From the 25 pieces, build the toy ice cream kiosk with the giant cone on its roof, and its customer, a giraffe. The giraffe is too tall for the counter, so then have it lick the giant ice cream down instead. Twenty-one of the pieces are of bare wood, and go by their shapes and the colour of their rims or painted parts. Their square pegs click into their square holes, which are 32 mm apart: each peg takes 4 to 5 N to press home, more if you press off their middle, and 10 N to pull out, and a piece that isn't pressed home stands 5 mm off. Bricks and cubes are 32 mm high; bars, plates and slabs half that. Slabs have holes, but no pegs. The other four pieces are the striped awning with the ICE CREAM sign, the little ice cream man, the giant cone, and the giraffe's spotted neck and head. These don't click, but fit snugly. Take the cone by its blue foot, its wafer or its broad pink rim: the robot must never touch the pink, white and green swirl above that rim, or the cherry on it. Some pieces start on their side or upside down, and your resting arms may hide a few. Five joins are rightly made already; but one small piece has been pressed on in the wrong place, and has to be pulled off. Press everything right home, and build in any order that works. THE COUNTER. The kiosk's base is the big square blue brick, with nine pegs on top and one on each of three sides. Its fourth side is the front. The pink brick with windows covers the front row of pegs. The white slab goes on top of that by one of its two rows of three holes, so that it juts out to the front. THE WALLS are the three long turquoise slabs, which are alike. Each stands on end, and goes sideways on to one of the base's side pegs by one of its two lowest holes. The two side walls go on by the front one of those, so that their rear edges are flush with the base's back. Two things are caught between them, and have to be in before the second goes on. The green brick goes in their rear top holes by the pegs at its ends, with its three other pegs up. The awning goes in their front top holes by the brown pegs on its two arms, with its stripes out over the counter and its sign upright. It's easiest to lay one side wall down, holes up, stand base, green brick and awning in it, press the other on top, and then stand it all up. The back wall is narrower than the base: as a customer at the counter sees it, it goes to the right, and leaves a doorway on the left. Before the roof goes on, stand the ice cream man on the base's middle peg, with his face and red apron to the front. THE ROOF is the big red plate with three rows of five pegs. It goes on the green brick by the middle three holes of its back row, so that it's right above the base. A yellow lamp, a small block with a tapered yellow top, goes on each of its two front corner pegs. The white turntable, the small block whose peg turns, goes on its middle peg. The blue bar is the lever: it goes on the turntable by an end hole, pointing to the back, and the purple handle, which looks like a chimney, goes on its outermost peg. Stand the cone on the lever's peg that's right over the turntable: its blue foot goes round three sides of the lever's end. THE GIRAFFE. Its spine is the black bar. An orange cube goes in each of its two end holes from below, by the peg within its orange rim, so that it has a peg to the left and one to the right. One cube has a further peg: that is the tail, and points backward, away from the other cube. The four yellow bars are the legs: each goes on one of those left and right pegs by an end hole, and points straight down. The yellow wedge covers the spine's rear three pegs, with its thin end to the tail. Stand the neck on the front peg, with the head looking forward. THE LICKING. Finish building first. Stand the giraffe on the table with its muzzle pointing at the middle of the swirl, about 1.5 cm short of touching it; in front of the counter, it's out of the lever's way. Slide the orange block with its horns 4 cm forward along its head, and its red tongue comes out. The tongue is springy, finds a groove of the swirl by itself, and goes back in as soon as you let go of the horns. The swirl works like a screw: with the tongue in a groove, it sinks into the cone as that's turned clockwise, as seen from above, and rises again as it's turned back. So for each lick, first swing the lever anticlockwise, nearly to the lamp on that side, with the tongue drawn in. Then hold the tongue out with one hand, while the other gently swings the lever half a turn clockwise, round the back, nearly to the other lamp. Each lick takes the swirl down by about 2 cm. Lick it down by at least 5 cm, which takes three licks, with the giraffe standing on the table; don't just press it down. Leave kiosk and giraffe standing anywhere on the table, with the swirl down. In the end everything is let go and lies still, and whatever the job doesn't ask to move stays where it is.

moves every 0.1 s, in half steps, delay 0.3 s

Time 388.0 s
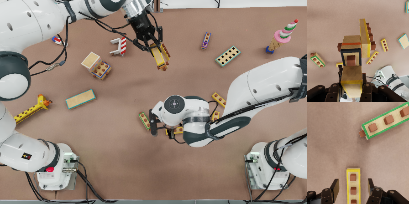C570 R513752306502600498487503599056e599606299 L496685375545578457589464528032e391610313

R496500492506500504500
R498500492
R500498494
hold
R500494504
R500494506
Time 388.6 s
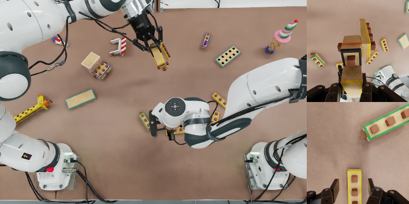C570 R513752305500600499487501599056e599606299 L496685375545578457589464528032e391610313

R500494506
R500494506
R500494504
R500494504
R502504504
R502516506
R502528504
R500534500
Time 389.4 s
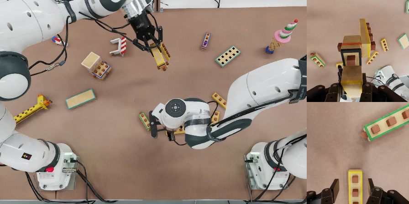C570 R513752305500600500487500599056e599606299 L496685375545578457589464528032e391610313

R498538496
R494538494
R494536494
R492534496
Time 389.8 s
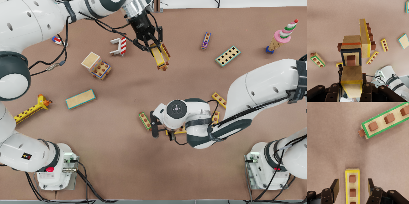C570 R514755306500600502486498599056e598607299 L496685375545578457589464528032e391610313

R490530496
R490530498
R488524498
R488520498
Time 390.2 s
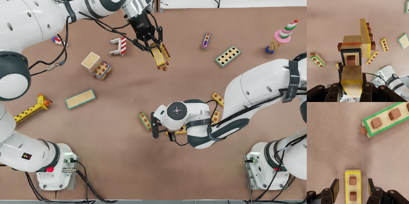C570 R514758306500600502486498599056e596608301 L496685375545578457589464528032e391610313

R486516498
R486514498
R486512500
R486512500
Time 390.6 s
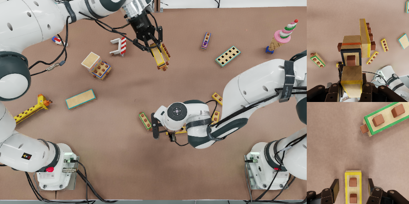C570 R515760305500600501486499599056e595609302 L496685375545578457589464528032e391610313

R486512500
R488512500
R488512498
R488512498
R490510498
R492508500498502500490
R492508500498502500490
R492508500498500500491
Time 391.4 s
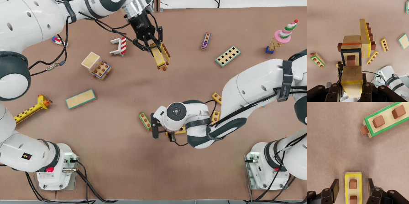C570 R514761305500600501487499599056e594609302 L496685375545578457589464528032e391610313

R492508500
R492508500
R492508500
R492508500
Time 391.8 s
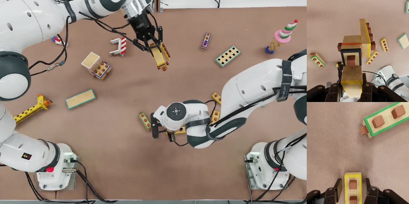C570 R514761305500600501487499599046e594610302 L496685375545578457589464528032e391610313

R494506500
R496506500
hold
R500500500500500500460
R500498500500500500460
R500496500500500500460
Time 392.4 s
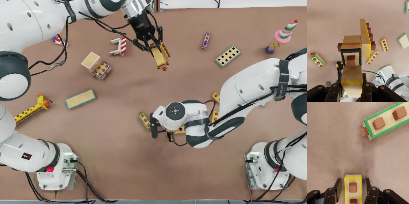C570 R513762305500600500487500599046e593611303 L496685375545578457589464528032e391610313

R500496500500500500469
R500496500500500500469
R500496500500500500469
hold
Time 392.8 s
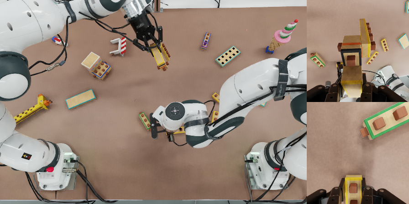C570 R513762305500600500487500599031e593611303 L496685375545578457589464528032e391610313

hold
R498484502 L496498500498498498490
R494472504 L492494500496496494490
R486444506 L486488498490492488490
R484418510 L482482496486490484490
R494426510 L482486494490492486490
R496416516 L476482492488492486490
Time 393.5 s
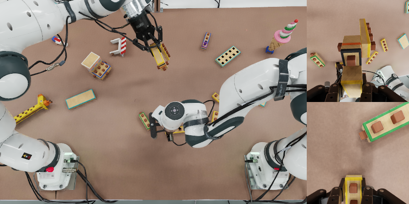C570 R511760305499600500488500599031e594610303 L496685376547577457588463530032e391610313

R500412518 L476476486488490484490
R496402518 L474470482486488480490
R500420514 L474474482490492486490
R498418514498500496490 L474476480490492488490
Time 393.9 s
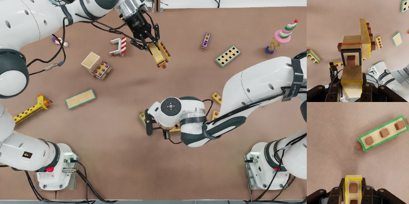C570 R507750307499600500488500599031e597607300 L495684377555569454583458536032e389610314

R498416514496500496490 L476474480490492488490
R496406516494500496490 L480474480490490486490
R498422512494500496490 L480480482492492490490
R498418514494500496490 L480482482494494490490
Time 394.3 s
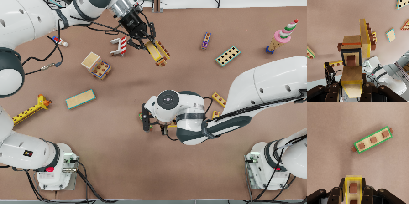C570 R504739309499600500489500599031e601604296 L492682377562562452578455543032e386609313

R498416512494500496490 L482480482494494490490
R494406514494500496490 L484478482494494490490
R498424510494500498490 L486482482496494492490
R498420510494500498490 L486484484496496494490
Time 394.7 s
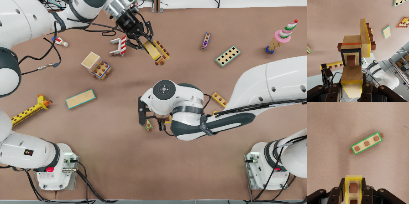C570 R501728312500600499491501600031e604602294 L491680377567557452575453547032e385608313

R498416510492500498490 L486484484496496494490
R494406512492500498490 L486482484496496494490
R498424508492498498490 L488484484498496496490
R498420510492498498490 L488486484498496496490
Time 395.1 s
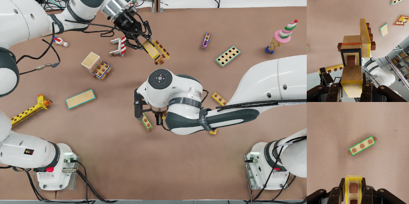C570 R499717315501600498493502600031e605601292 L490679377569553451572452549032e384607312

R498418510490498498490 L490484484498496496490
R496406514490500498490 L490484484498496496490
R498424510490498500490 L490486484
R498420512490498500490 L488486484
